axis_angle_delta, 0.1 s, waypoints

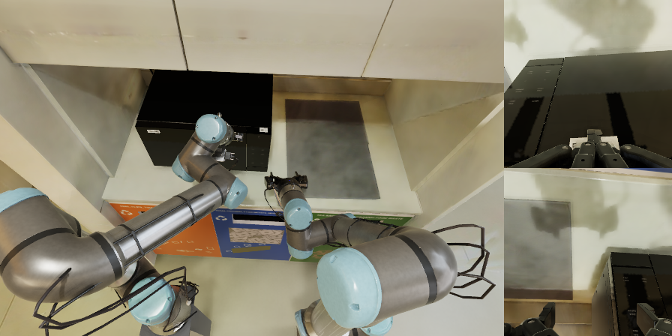R 459 -71 183, 81 7 -59, -9 100 0, 88. L 550 140 278, 58 -5 -81, 9 100 0, 0. Camera -112 35 1095, 54 1 -84, 5 -100 2

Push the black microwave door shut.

right position: 0.0 0.0 0.0; rotation: 0.08 -0.59 -0.80 0.8; gripper: 8.8
left position: 0.4 -0.1 0.2; rotation: -0.41 -0.90 0.17 0.2; gripper: 0.0
